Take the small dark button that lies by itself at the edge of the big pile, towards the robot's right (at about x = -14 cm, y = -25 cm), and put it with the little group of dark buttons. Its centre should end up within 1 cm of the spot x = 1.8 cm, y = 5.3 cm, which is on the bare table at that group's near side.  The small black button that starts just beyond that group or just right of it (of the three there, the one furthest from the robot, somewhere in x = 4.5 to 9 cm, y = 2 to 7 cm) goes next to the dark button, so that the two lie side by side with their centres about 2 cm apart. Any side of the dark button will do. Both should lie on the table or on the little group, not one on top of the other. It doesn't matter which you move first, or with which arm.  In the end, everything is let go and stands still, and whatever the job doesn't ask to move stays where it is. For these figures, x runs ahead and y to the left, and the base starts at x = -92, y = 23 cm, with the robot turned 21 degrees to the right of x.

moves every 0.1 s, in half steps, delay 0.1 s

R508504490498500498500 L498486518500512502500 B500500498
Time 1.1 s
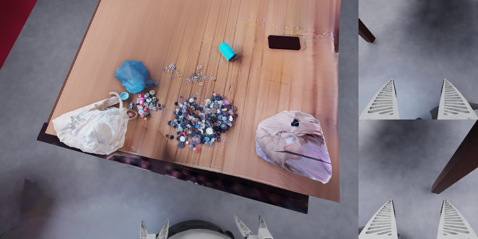C576 R602754182504586550600496500119e588648064 L481757176499588548600500502119e470647063 E500536

R514510480 L495472534500522502500
R527520465494498494500 L483450554498536506500
R537524453492498492500 L474436561496548508500
R545528443492496492500 L458418569494554512500
R550532431490496492500 L448410571494554516500
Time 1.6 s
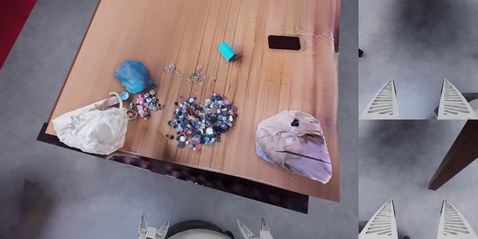C576 R608758175507588547600491501119e590648061 L481746186513590542595501468119e454641076 E500536

R556530429488496490500 L442396567494550518500
R554528431488496490500 L440386563494546518500
R554528427488496490500 L445378557494538516500
R556528423488496490500 L449372555496534516500
R556526423488496490500 L455368547498528516500
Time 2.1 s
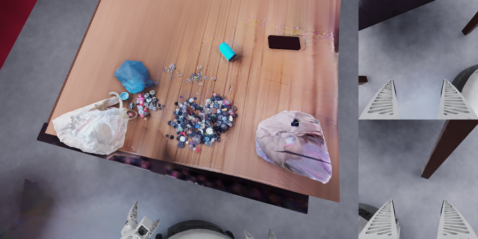C576 R620764159513591539598484506119e596647055 L473722197517595528574507433119e432620100 E500536

R556522423488496490500 L457364543500524516500
R556520423488494490500 L457364539502520516500
R556518423488494490500 L457362537504518516500
R556516425488494490500 L459362531506516516500
R554514427488494490500 L463360527508516516500
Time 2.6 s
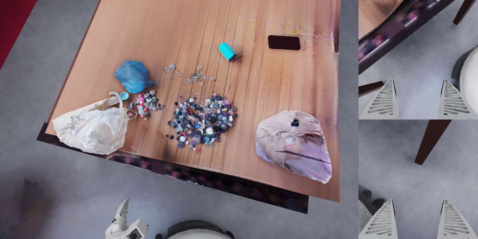C576 R633769142519593531596476512119e602645048 L465692202510597524558513420119e424596112 E500536

R550510435490496490500 L467366521508514516500
R543508443492496492500 L470372519508512518500e486394516
R535506455494496494500 L474396515506506516500e490406514
R529504467494496496500 L474406519508502512500
R516502480 L484444514506500506500
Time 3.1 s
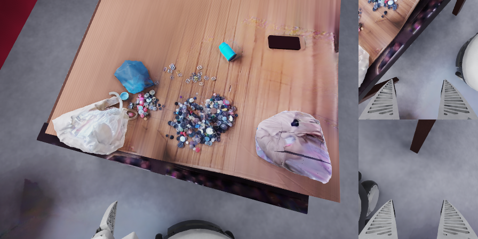C576 R641771130523594527594472517119e605643043 L460667204500597525547522415119e421578116 E500536

R510502490 L492476508
R506502492 L496494502
R504502492
R504500492
R504500492
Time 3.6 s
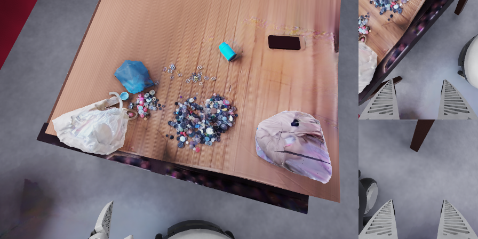C576 R642771130524594526594471518119e606643043 L459664205499596527547524415119e420574116 E500536

R504500494
hold
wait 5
B505500496
B510500493
B515500491
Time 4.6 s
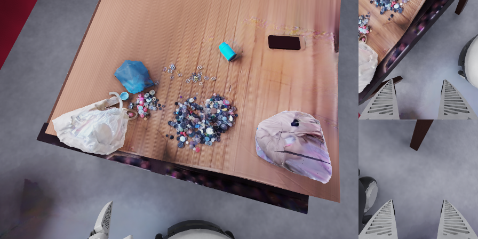C576 R643771128524594526594471517119e606642043 L459664205499596527547524415119e421574117 E500536

B519501489
B522501489
B523501489
B523501489
B523502488
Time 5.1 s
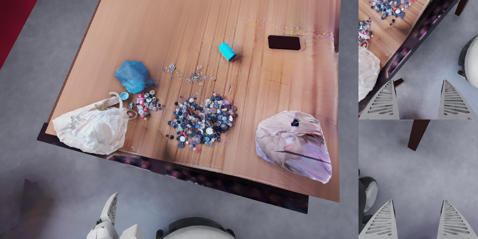C576 R644771131525594525595471515119e605642046 L463664213500596527545524414119e422574125 E500536

B523502488
B522502488
B522502489
B522502489
B522502489
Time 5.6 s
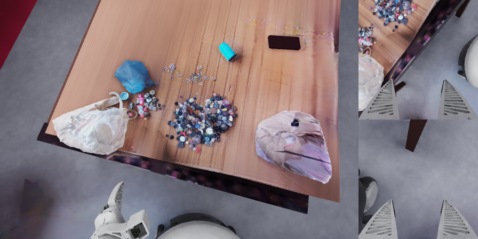C576 R646771134525594524595471512119e604642050 L466664221500596527542524413119e423574135 E500536

B523502489
B523502488
B523502488
B523502488
B523502489
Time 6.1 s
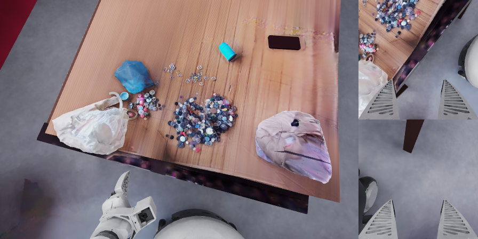C576 R647771137526594523595471509119e603642054 L470664229501596527540524411119e424574144 E500536

B523502489
B523502489
B522501489
B522501488
B522501488
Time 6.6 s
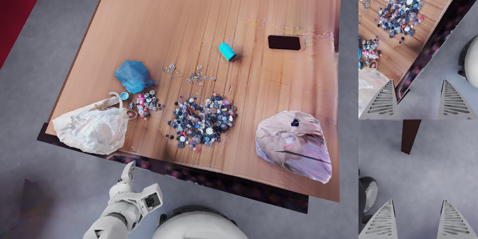C576 R648771141527594523596471507119e602642059 L474664238502596527537524410119e426574154 E500536

B523501488
B523501489
B523500489
B523500489
B523500489
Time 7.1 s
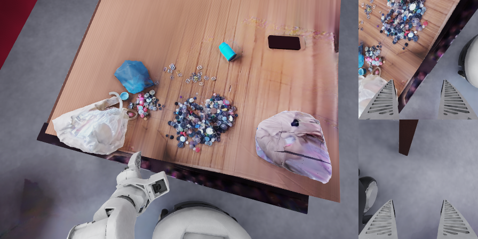C576 R649771144527594522596471504119e601642063 L478664246503596527535524409119e427574163 E500536

B523500489
B523500488
B523500488
B523500488
B523500488
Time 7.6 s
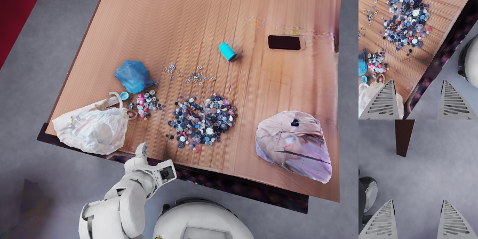C576 R651771147528594521596471501119e600642068 L483664254503596527532524408119e430574173 E500536

B523500489
B523500489
B523500489
B523500489
B523500488
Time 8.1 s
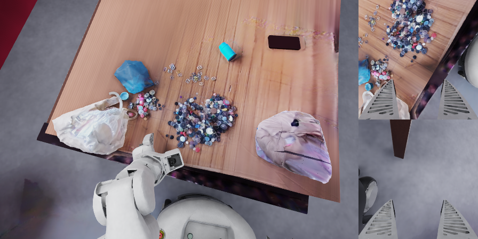C576 R653771150528594520596471498119e599642072 L487664261504596526529524407119e432574182 E500536

B523500488
B523500489
B523500489
B523500489
B523500488
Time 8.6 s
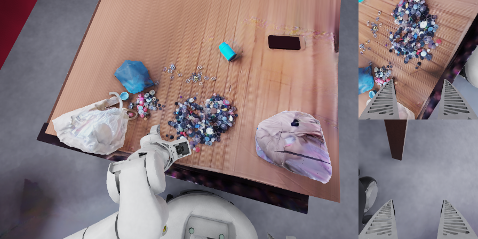C576 R654771153529594519596471496119e599642077 L493664269505596526527524407119e435574191 E500536

B523500488
B523500488
B523500489
B523500489
B523500489
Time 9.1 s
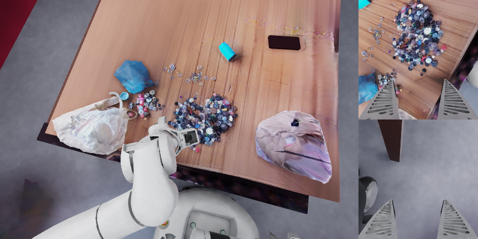C576 R656771155530594519596471493119e599642081 L498664277506596526524524406119e438574201 E500536

B523500489
B523500489
B523500488
B523500488
B523500488
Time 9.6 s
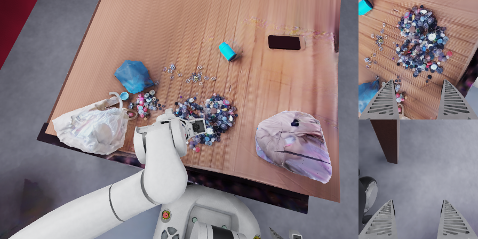C576 R658771158530594518595471490119e599642086 L503664284506596526521524405119e441574210 E500536

B523500489
B523500489
B523500489
B523500488
B523500488
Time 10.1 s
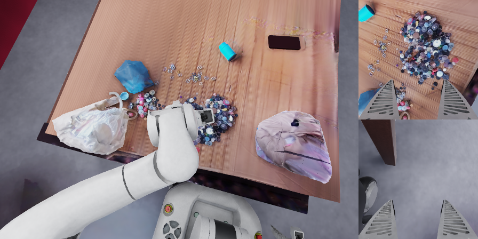C576 R660771161531594517595471487119e599642090 L509664291507596526519524405119e445574219 E500536

B523500488
B523500488
B523500489
B523501489
B523501489
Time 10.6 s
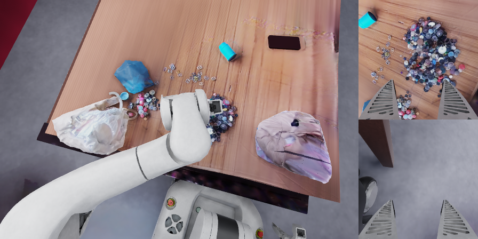C576 R663771164531594516595471485119e599642095 L515664298508596526516524404119e449574227 E500536

B523501489
B518500492
B513500495
B508499497
B505499499
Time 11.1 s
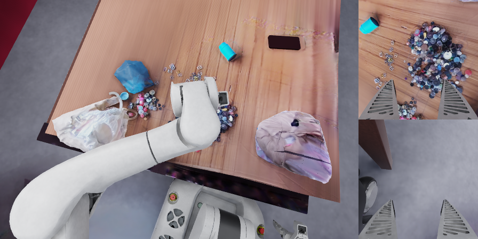C576 R664771166531594515594471483119e599642098 L519664303508596525514524404119e452574234 E500536

hold
hold
hold
L523506500496502499460
L545510501492502501460
L582512503487504500460
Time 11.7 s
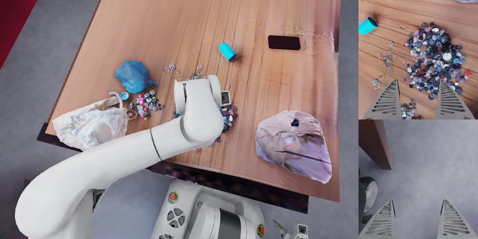C576 R664771166531594515594471483119e599642099 L523666303508597522513521403075e458574238 E500536

L606512505485506499460
L630514507483508500460e622474561
L641518507481508500481e643466555
L649508513483508500500
L649512508483508500500
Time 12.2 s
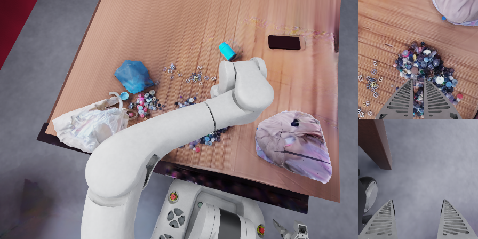C576 R664771166531594515594471483119e599642099 L550673304507600505509505401024e486572249 E500536

L630534496480508499500
L612550494482508498500
L576554492489506500500e628498477
L552548490496504499500e588498479
L527518503
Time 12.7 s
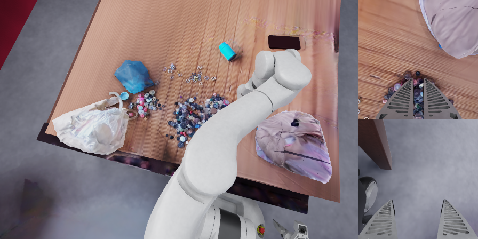C576 R664771166531594515594471483119e599642099 L572684303506600493506493400024e517571249 E500536

L513504500
L506502498
L506502498
L506500498
L504500499
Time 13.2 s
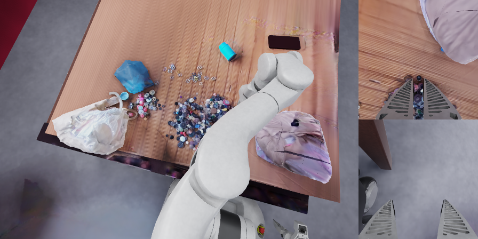C576 R664771166531594515594471483119e599642099 L573685303506600494505493400024e521571248 E500536

hold
hold
hold
L502514499
L503526497
L504530494
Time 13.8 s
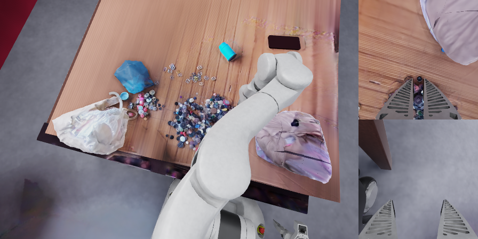C576 R664771166531594515594471483119e599642099 L574687304506600494505494400024e522572247 E500536

L504526494501502502500
L504520494
L503516497e519494493
L499512498e519492493
L505498507
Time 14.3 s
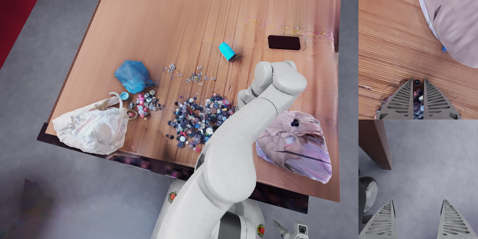C576 R664771166531594515594471483119e599642099 L574692302506600494504493400024e525574246 E500536

L504498505
L503504501
L500504500
L499504498
L497506499
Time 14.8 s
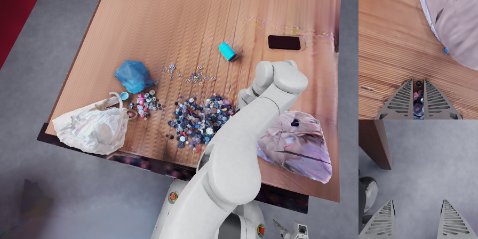C576 R664771166531594515594471483119e599642099 L575692303506600495504494400024e527573246 E500536

L497506499
L499506498e511494496
L499506498e513492495
hold
hold
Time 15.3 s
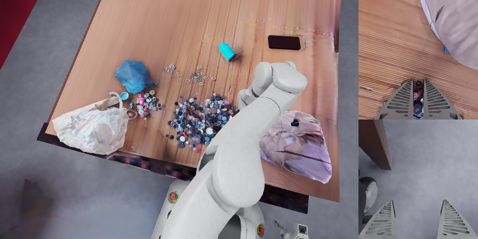C576 R664771167532594516594471483119e599642099 L575693303506600495504494400024e528572245 E500536

hold
hold
L500500500500500500488
L500500500500500500488
L500502500500500500495
hold
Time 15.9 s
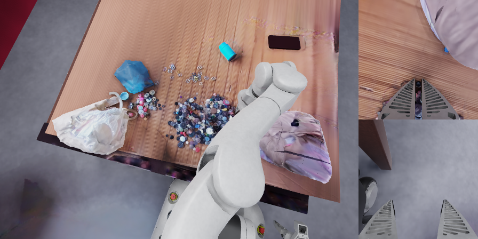C576 R664771167532594516594471483119e599642099 L575693303506600495504494400013e527571245 E500536

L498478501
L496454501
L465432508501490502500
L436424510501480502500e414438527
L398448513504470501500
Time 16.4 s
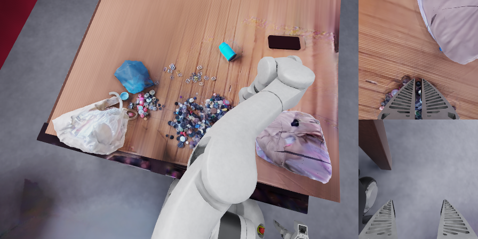C576 R664771166531594516594471483119e599642099 L570682302506600494509494401013e517566248 E500536

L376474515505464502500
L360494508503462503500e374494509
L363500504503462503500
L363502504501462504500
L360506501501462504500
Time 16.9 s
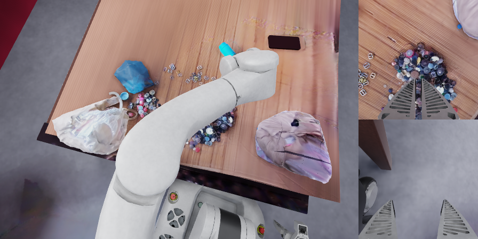C576 R664771166532594516594471483119e599642099 L541678305506600500539498408012e489561250 E500536

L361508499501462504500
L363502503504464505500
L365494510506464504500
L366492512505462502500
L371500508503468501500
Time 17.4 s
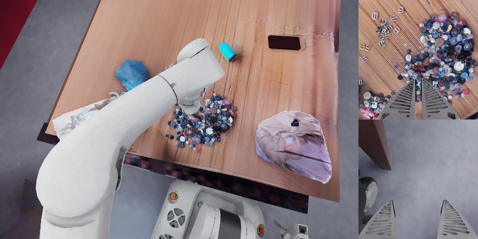C576 R664771166532594516594471483119e599642099 L509680304503600504566501425012e469559245 E500536

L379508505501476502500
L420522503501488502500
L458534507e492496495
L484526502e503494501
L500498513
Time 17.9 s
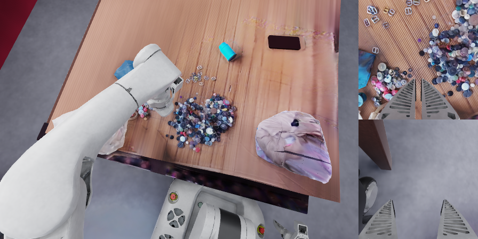C576 R664771166531594516594471483119e599642099 L490686303501600503573502432012e461559241 E500536

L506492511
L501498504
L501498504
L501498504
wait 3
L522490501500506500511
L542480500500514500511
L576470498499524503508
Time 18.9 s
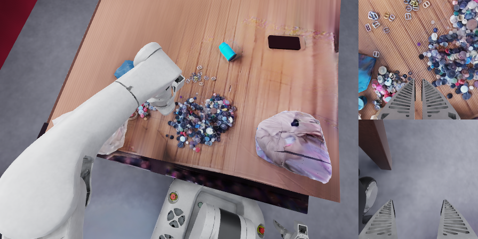C576 R664771166531594516594471483119e599642099 L496684305502600505570502429021e464557242 E500536

L596466495497530503500
L618474496499534503500
L624484496499534503500e594470530
L628494495497536503500e609474527
L638488506501536502500
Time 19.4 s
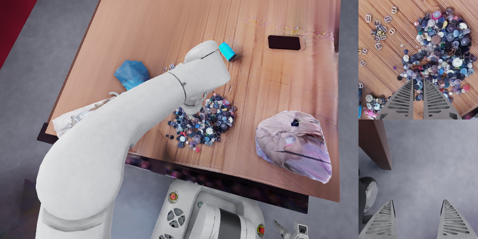C576 R664771166531594516594471483119e599642099 L522679303501600501549500413022e482553247 E500536

L635494503501536502500
L630502496499536503500
L626510497499534503500
L622516497499530503500
L593520494499518503500
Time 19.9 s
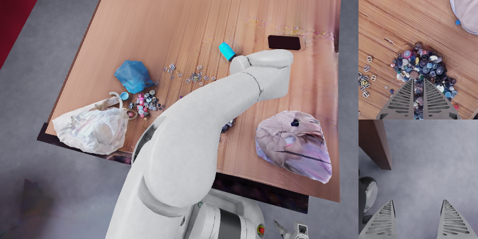C576 R664771166531594516594471483119e599642099 L553679304500600500522500403022e507552249 E500536

L570522494500506500500
L532516495
L509510497
L500504500
hold
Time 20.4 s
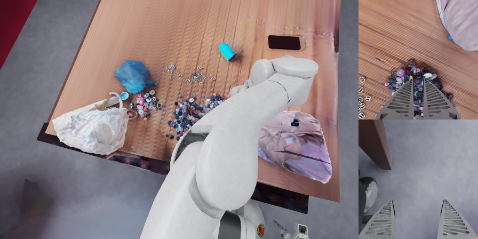C576 R664771166531594516594471483119e599642099 L562682303500600500520500402022e519555247 E500536

hold
hold
hold
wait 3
L508508504500504500500
L517518507500508500500
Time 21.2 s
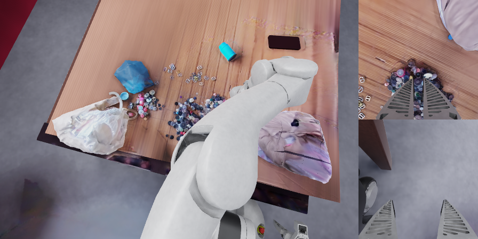C576 R664771166531594516594471483119e599642099 L563682304500600500519500402022e520557247 E500536

L518524502500508500500
L513524500499506503500
L504520499
L506516498
L501508497
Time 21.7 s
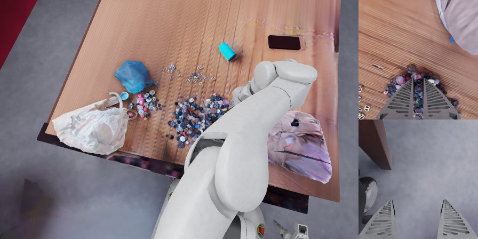C576 R664771166531594516594471483119e599642099 L566687304499600500515500401022e525560246 E500536

L499504498
hold
hold
L496506501
L494510502
L496510501
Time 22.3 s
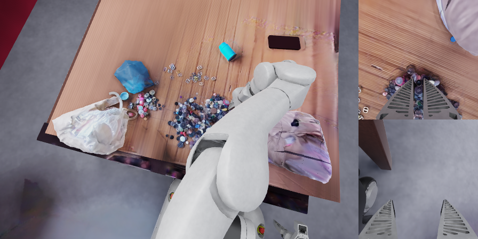C576 R664771166531594516594471483119e599642099 L565688304499600500515500401022e526561246 E500536

L497508499
L497506499e492502503
L498506501
L497508497
L497506497
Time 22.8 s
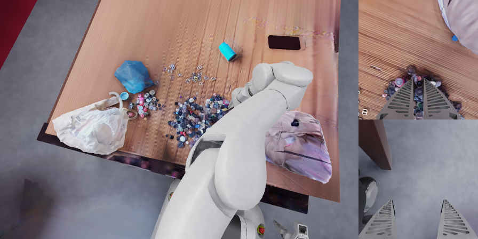C576 R664771166531594516594471483119e599642099 L565689305499600500514500401022e526563246 E500536

L499504498
L499504498
L499506498
L497506499
L497506499
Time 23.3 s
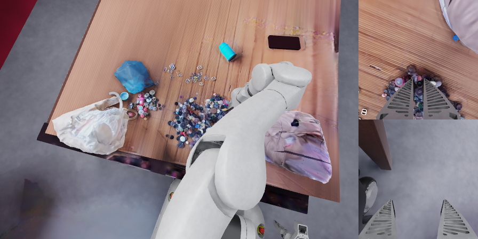C576 R665771166531594516594471483119e599642099 L565690305499600500515500401022e526563246 E500536

L499504496
L499504496
L499504498
L499504498
L499504496
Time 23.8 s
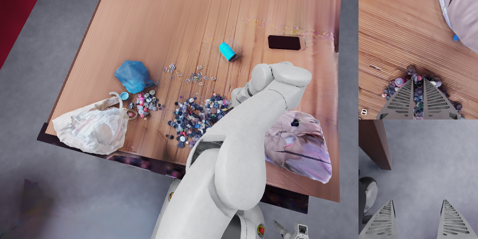C576 R665771167532594516594471483119e599642099 L565690305499600500515500401022e526563246 E500536

L499504496
L499504496
L499504496
L497504497
L499504496
L499504496
L499504496
L497504497500500500489
L497504497500500500489
L497504499500500500494
L497504499
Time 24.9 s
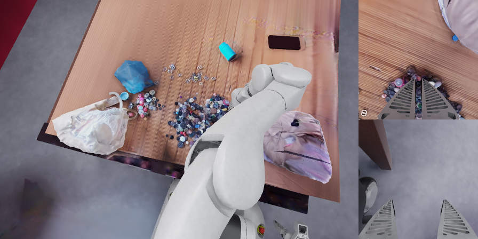C576 R665771167532594516594471483119e599642099 L566690305499600501514501401014e525563246 E500536

L497504499
L497504499
L497504499
L497504499
L497504497
L497504497
L497504499
L499504498
L499504496
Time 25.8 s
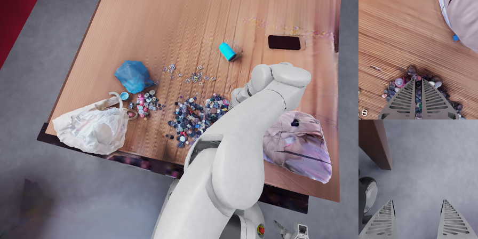C576 R665771167532594516594471483119e599642099 L565690305499600501514501401014e525563246 E500536

L499504496
L499504496
L499504496
L499504496
L499504496
L499504496
L499504496
L499504496
L499496496
L497488497
L497480499
L498476501
L500484500
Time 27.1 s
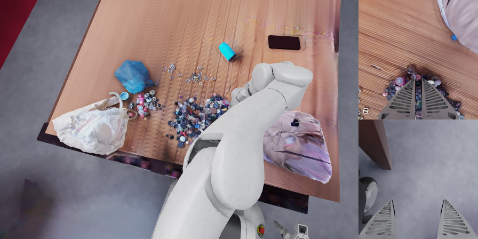C576 R665771167532594516594471483119e599642099 L565687305499600501514501401014e524561246 E500536

L500492500
L500496500
hold
hold
hold
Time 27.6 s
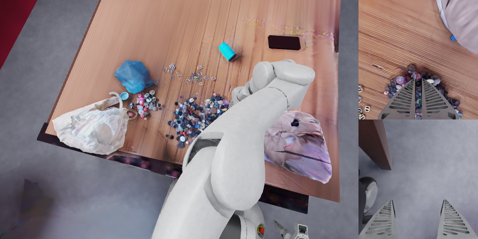C576 R665771167532594516594471483119e599642099 L565687305499600501514501401014e524560246 E500536

hold
hold
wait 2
L491482499
L480462499
L444460503502490499500
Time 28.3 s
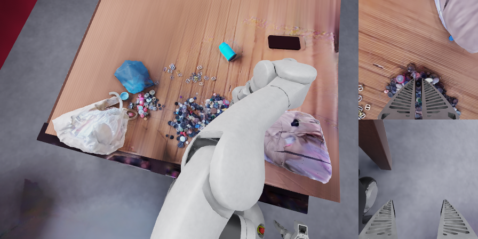C576 R665771166532594516594471483119e599642099 L564683304499600500514500401014e519558247 E500536

L411466506502480499500
L386482507502470499500
L377492508503464497500
L370500504501462497500
L367502501502462499500
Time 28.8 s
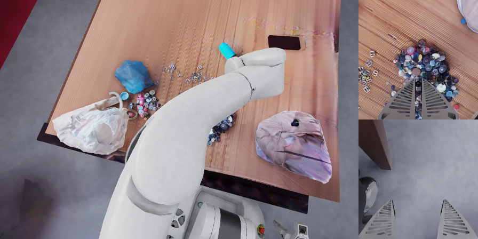C576 R665771166532594516594471483119e599642099 L539678305501600502538501407014e495553249 E500536

L368506501502462499500
L368506499502464499500
L368506499502462499500e410498473
L370506498501462497500e416494468
L384506510503470497500
